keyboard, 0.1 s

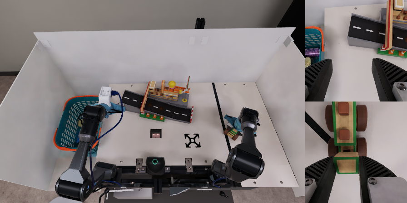R 447 911 408, 16 98 15, 75 -2 -66, 31. L -217 749 478, 6 76 64, 100 1 -10, 59. Camera 1006, -2 83 56, 100 2 0

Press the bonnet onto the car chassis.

R> x31
